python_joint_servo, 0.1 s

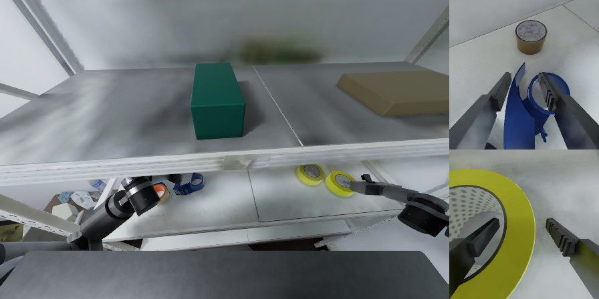R joints 108 -27 39 88 26 -26 -129, 458 -652 30, 67 -3 -74, -4 -100 0, 56. L joints -101 -90 149 -115 16 84 -33, 488 184 105, 64 -29 -72, -42 -91 -1, 33. Torso joints 75. Base. Camera 81 0 686, 68 0 -73, 0 -100 0
right.servo_j([1.894, -0.464, 0.675, 1.528, 0.455, -0.458, -2.246])
right.gripper.move(0.056)
left.servo_j([-1.760, -1.573, 2.609, -2.008, 0.281, 1.471, -0.579])
left.gripper.move(0.033)
torso.move(0.075)
base.move(0.000, 0.000, 0.000)

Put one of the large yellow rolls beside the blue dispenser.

right.servo_j([1.894, -0.464, 0.675, 1.529, 0.455, -0.456, -2.246])
right.gripper.move(0.016)
